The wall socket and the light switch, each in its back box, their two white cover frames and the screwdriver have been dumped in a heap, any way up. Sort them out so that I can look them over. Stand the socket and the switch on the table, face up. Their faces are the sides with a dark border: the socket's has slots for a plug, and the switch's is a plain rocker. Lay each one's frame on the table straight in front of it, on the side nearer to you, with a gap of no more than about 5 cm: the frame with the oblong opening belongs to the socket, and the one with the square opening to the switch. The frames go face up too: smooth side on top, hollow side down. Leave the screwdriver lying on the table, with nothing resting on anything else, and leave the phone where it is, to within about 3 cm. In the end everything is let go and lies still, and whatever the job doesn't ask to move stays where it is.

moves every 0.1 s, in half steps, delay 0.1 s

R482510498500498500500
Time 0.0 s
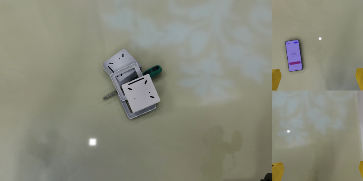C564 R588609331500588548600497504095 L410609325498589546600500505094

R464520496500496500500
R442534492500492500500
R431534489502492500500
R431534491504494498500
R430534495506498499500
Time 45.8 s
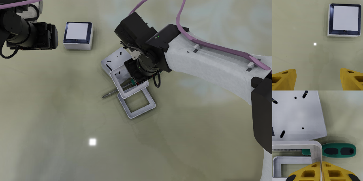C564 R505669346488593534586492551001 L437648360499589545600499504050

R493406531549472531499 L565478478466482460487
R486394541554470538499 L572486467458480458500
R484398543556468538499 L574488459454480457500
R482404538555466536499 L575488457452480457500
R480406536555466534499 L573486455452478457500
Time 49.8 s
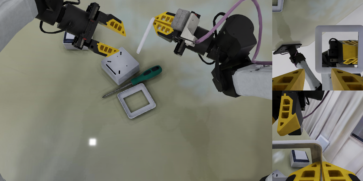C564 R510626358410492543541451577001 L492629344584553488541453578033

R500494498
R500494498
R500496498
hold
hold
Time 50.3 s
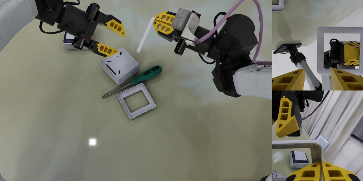C564 R510625358410492543541451576001 L492629344584553488541453578033

hold
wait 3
L510506501
L520514502500502496500
L532520503501504494500
L534528503501504494500
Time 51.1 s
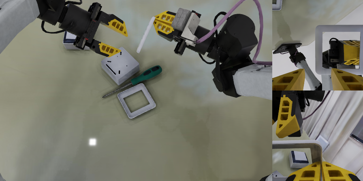C564 R510625358410492543541450576001 L494629344584553488541452577033

L530534503498504496500
L526540505
L521538506
L519542506494498499500
L514542505492498499500
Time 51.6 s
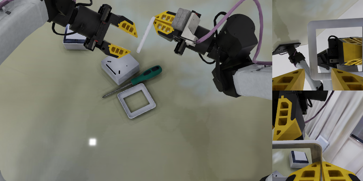C564 R510625358410492543541450576001 L499629343585551487542448575033

L514540505492498501500
L514536505494498501500
L518538504
L514540503494500501500
L508538505494500501500
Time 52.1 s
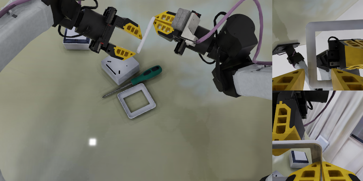C564 R510625358410492543541450576001 L502631343586550487541449575033

L501536506494498501500
L501536506494498503500
L501536506494498503500
L501534506494500503500
L502532504494500503500
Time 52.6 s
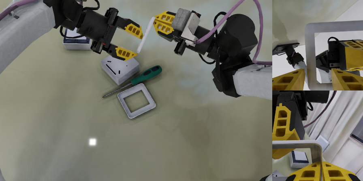C564 R510625358410492543541450576001 L502631343586550487541449575033

L500528504496500502467
L500520502498500502467
L500506502500500500487
L500502504500500500490
L500502504500500500490
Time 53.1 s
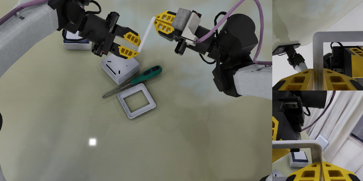C564 R510626358411492544542451576001 L502635343585550486542451577011

L500502504500500500490
hold
R500496500
R500496500
R500496500
R498496500
R498496500
R498496500
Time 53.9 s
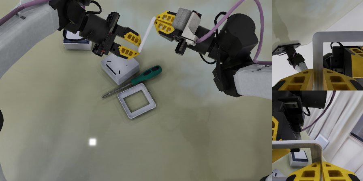C564 R511626359411493544542451576001 L503635343586550485542451577011

R498496500
R498496498
R498496498
R498496498
R498496498
hold
R498498500500498502523
R498498500500498502523
R498500500500498500516
R498510502 L500496498
R498512502 L500496498
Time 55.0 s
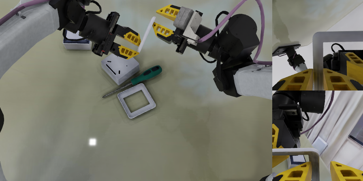C564 R511624358411490544543450575023 L502636344585551486542451577012

R500512502 L500496498
R512514497 L494494499
R525514492 L488492503
R550516481494502497500 L473494505502502502490
R571518469494504497500 L461494510506504505490
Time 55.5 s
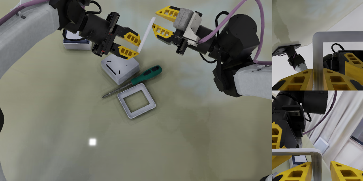C564 R511625357410491542541450577023 L502636343585551485542452577011

R584510464492510497500 L446508515513508513490
R580500464488514499500 L436524514520512522490
R573498469478522496500 L433540507525518531490
R571506475466528495500 L429550505528522537490
R570518481457534492500 L427552505530524541490
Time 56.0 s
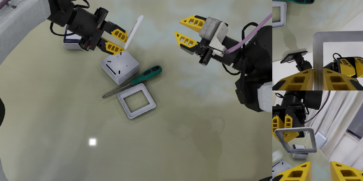C564 R525624350413494549546453576023 L493638347579560487550449570011

R574532487451540491500 L425554506532524541490
R577548492443544490500 L423552508534526544490
R579558492439544490500 L421552510534526544490
R581562490439546490500 L421554510534526544490
R582558488439546490500 L419556510532524543490
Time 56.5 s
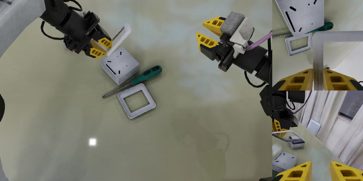C564 R536620346424508565559466573023 L481647350561579492571451551012

R571546489449540491500 L419556508532524545490
R561536492458534494500 L418546514536524544490
R543534496468524495500 L420534520542526542490
R528530499478516496500 L419524524544526541490
R520520500486512497500 L419518528546526541490
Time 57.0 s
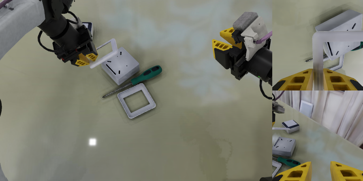C564 R545625344438527573571480568023 L468661351537593497588466534011

R518510502492510497500 L421518530546526541490
R516504502496508500500 L420522532546526543490
R514498503498506500500 L420522534546524543490
R512496503 L422520536546524543490
R506496501 L424516540548524541490
